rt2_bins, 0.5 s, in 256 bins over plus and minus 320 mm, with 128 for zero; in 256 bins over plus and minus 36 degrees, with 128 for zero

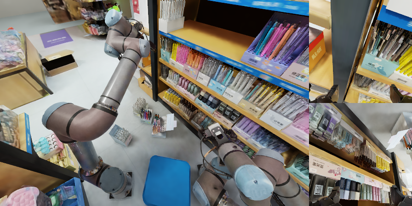R 150 -230 423, 86 -12 -50, 11 99 -5, 88. L 655 34 591, 38 -57 -73, -66 -72 22, 87. Camera -129 68 966, 65 -4 -76, -9 -100 -3

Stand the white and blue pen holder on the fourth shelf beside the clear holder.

0 128 128 128 128 128 128 0 101 150 75 175 181 143 0
